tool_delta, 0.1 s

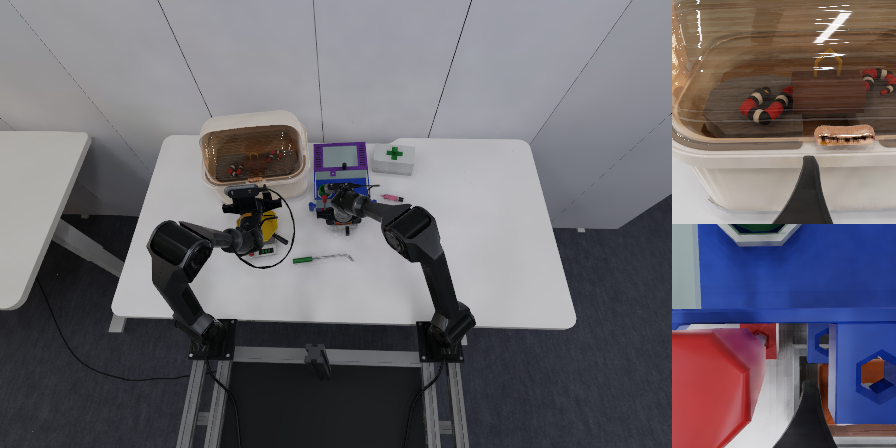R 6 1050 554, -2 97 25, 100 1 5, 59. L -259 910 581, -11 35 93, 99 1 12, 57. Camera 1079, -1 89 45, 100 2 0

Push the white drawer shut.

R501502477500500500498 L500500500500500500501
